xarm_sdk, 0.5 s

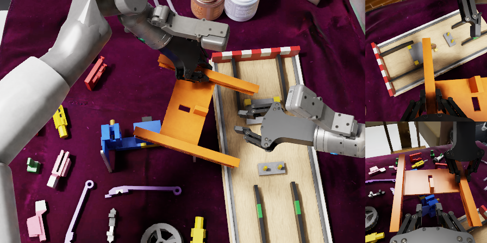R 414 -83 262, 23 89 -39, 97 -24 2, 24. L 525 -11 230, -13 -60 -79, -97 22 -1, 17. Camera 126 13 1113, 32 2 -95, 6 -100 0
right.set_servo_cartesian([413.5, -83.0, 262.0, 177.7, -66.8, 78.3])
right.set_gripper_position(278)
left.set_servo_cartesian([525.1, -10.7, 229.8, -179.4, -37.7, -103.4])
left.set_gripper_position(200)

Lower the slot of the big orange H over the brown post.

right.set_gripper_position(270)
left.set_servo_cartesian([511.1, -37.6, 235.1, -179.5, -37.8, -103.6])
left.set_gripper_position(0)
